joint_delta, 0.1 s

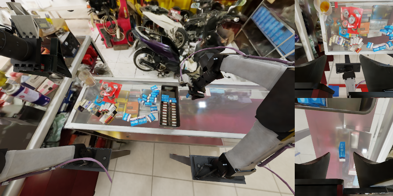R joints 7 116 87 -61 -21 -85, 369 -238 40, -5 36 -93, 100 4 -4, 62. L joints 11 85 109 -87 6 10, 274 353 300, 47 -2 -88, -1 -100 1, 87. Camera 53 5 550, 47 5 -88, 6 -100 -2

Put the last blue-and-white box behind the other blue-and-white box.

R508500497511500493500
